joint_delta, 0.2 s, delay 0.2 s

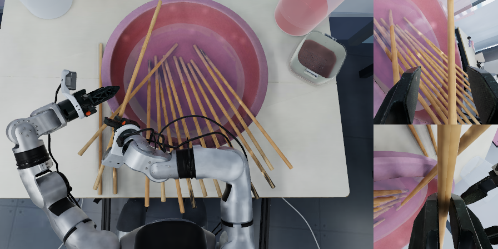R joints -115 -19 80 -3 -12 35 62, 310 132 199, 59 39 -71, 17 80 57, 9. L joints -66 57 -5 42 -102 79 -10, 383 145 221, 55 -80 -24, -27 -45 85, 47. Camera 155 4 859, 21 -7 -97, -1 -100 7

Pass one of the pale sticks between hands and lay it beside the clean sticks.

R498500496501498500500491 L494500503504494502501499
